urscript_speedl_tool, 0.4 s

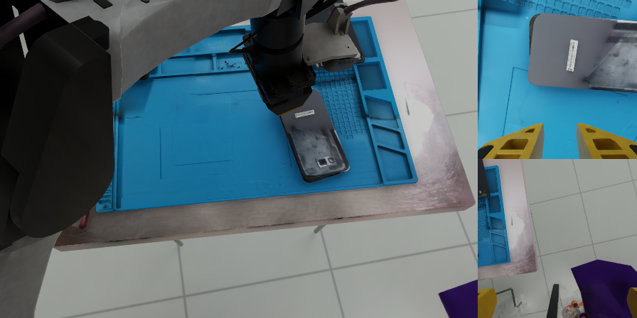R 423 250 220, 1 88 47, 100 1 -3, 94. L 59 488 312, 11 99 6, 37 1 -93, 22. Camera 570, 1 92 40, 100 -1 0

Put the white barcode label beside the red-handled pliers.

speedl(in_tool([0.000, 0.000, 0.000, 0.00, 0.00, 0.00]), a=5) # right
rq_move(0) # right
speedl(in_tool([0.036, 0.006, 0.034, -0.05, -0.04, 0.11]), a=5) # left
rq_move(195) # left
